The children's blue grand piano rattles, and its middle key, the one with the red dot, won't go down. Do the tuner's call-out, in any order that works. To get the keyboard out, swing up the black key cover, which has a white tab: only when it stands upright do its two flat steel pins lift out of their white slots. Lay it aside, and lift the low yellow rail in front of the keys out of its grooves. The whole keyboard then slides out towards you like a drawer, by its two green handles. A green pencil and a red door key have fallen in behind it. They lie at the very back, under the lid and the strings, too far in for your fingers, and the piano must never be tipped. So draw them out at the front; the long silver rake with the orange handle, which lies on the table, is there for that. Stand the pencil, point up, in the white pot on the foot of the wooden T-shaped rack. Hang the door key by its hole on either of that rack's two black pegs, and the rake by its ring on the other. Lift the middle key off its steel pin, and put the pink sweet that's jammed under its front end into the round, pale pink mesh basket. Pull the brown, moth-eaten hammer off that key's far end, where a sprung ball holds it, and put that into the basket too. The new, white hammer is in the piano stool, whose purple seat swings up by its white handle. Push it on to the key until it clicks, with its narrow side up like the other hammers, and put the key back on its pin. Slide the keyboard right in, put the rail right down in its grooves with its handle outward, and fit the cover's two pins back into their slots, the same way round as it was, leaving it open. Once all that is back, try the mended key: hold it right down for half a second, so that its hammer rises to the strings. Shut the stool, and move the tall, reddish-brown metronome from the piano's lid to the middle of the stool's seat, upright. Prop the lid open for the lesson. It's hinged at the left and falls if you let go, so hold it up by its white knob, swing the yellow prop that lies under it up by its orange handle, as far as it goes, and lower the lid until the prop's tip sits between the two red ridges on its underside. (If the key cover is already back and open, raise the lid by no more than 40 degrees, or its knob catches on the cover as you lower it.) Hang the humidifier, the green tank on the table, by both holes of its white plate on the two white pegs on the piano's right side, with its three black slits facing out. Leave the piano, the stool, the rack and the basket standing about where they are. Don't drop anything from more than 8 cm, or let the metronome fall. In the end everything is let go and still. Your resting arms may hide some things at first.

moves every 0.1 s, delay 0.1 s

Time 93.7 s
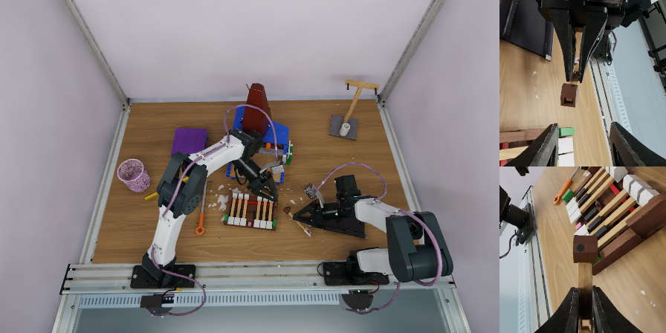C561 R540727331409541496529569567009 L527714341567544440483431430036

R494484491501495512492 L505501496497499497500
R494484492501496512492 L503499497497499496500
R494484493500496512492 L502499497497499496500
R495485494500496511492 L502499497497499496500
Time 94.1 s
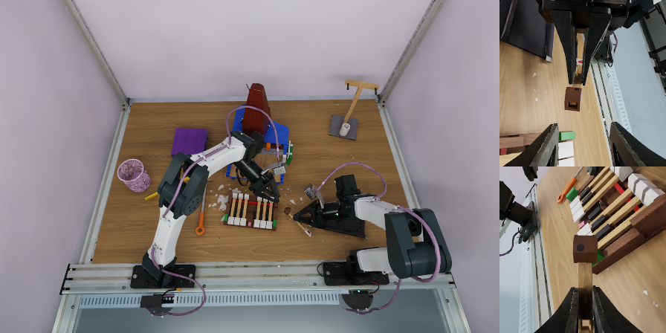C561 R540726331408539494525569568009 L528715341567544440483430430036

R496488494499497509492 L502499497497499496500
R496491496499498507492 L502498497497499497500
R497493498499499505492 L501497498499500497500
R498495499499499503492 L501496499
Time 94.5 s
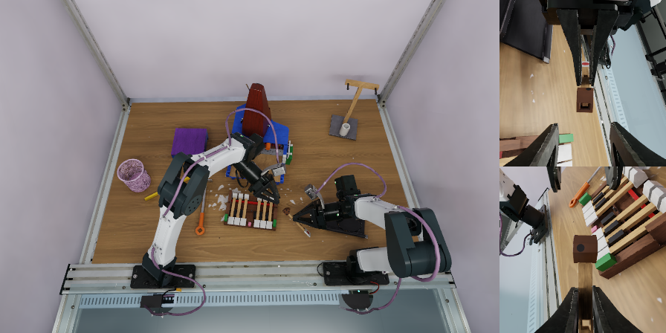C561 R539723329406533492519570568009 L528715340569541440483429432036

R499498500 L500497500
hold
hold
hold
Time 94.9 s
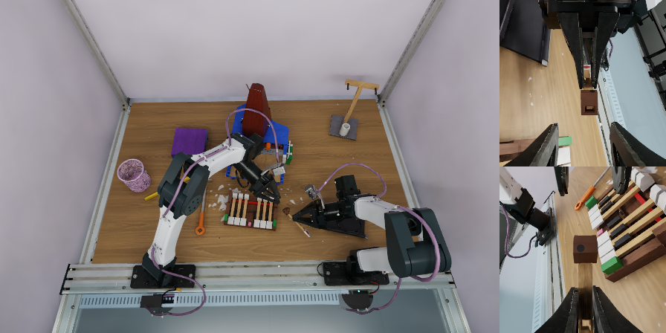C561 R539722329405530491517571568009 L529714340569539440482429433036

hold
hold
hold
hold
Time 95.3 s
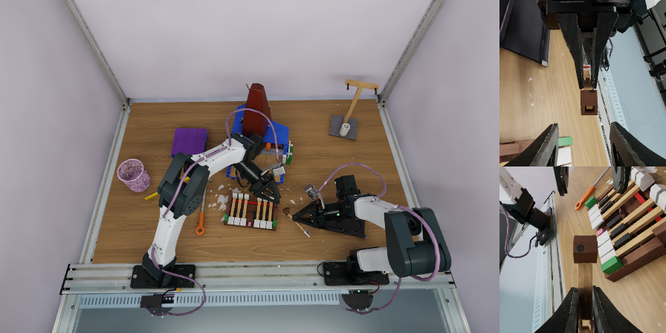C561 R539722329405530491517571568009 L529714340569539440481429432036

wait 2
L505503493499500501500
L509506487
L510507486
L512507486
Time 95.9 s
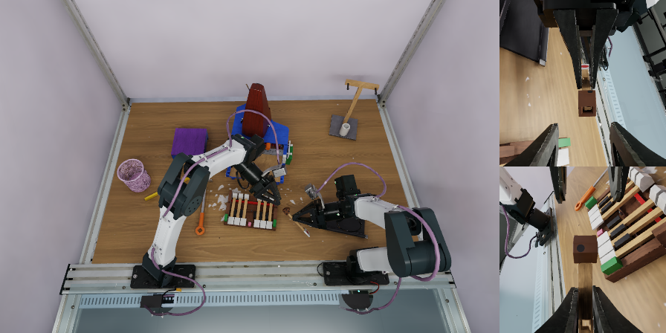C561 R539722329405530491517571568009 L529715338569539439481428433036

L512506491
L511507494500498499500
L509505495
L509505496
